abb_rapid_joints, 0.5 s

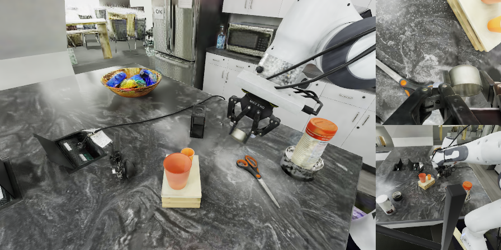R joints 8 -20 6 -138 11 132 96, 475 144 187, 21 16 -96, 98 0 21, 42. Camera 387 567 496, 43 -70 -57, -84 -55 4
MoveAbsJ [8.2,-20.4,6.2,-138.4,10.5,131.7,96.3], vmax, fine, tool0;
g_MoveTo 41.5;

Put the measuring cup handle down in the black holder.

MoveAbsJ [3.8,-15.9,1.2,-130.7,15.2,127.7,101.1], vmax, fine, tool0;
g_MoveTo 1.7;
